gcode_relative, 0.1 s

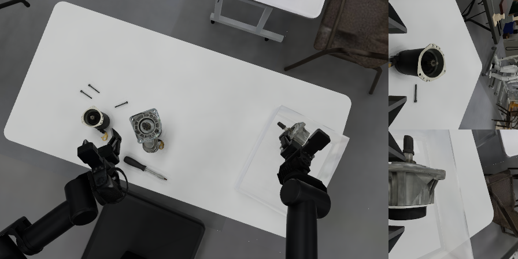R 622 -407 63, 54 -15 -83, -31 -95 -3, 88. L 395 230 121, 61 58 -54, 70 -71 3, 88. Camera 430 -98 1156, 9 4 -99, 36 -93 0

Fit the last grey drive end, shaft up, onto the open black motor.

T1 G91 G1 X-0.1 Y-0.4 Z0.4 A0.0 B0.0 C0.0 S84.1
T2 G91 G1 X-5.1 Y-4.9 Z16.4 A1.2 B-1.9 C-3.7 S87.6
